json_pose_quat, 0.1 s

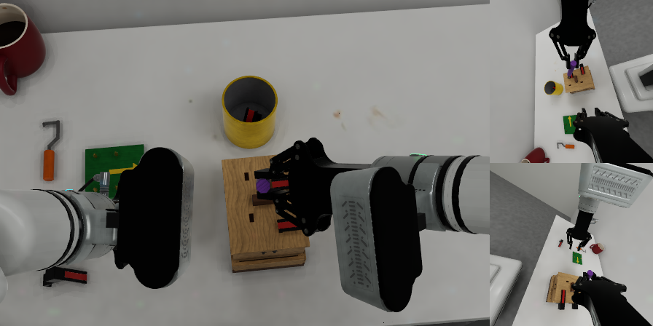R 315 -10 230, 37 63 -68, 86 3 50, 14. L 302 113 185, 30 -26 -92, -93 12 -34, 27. Camera 101 35 795, 39 -4 -92, -9 -100 0
{"right": {"position": [0.315, -0.010, 0.230], "rotation": [0.055, -0.573, -0.716, -0.395], "gripper": 0.014}, "left": {"position": [0.302, 0.113, 0.185], "rotation": [0.029, -0.633, 0.747, -0.201], "gripper": 0.027}}

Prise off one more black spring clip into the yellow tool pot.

{"right": {"gripper": 0.000}, "left": {"position": [0.303, 0.081, 0.218], "rotation": [-0.023, -0.605, 0.735, -0.306], "gripper": 0.028}}
